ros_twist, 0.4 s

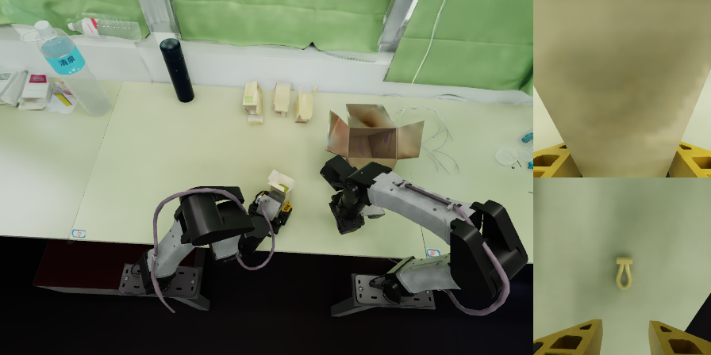R 172 -173 57, -2 -1 -100, -96 -27 2, 28. L 243 2 24, 85 -46 -24, -48 -88 -1, 52. Camera -124 31 880, 46 1 -89, 4 -100 1

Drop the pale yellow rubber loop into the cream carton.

right_twist: {linear: {x: 0.007, y: -0.014, z: -0.066}, angular: {x: 0.00, y: 0.00, z: -0.05}}
right_gripper: {position: 0.028}
left_twist: {linear: {x: 0.000, y: 0.000, z: 0.000}, angular: {x: 0.00, y: 0.00, z: 0.00}}
left_gripper: {position: 0.048}
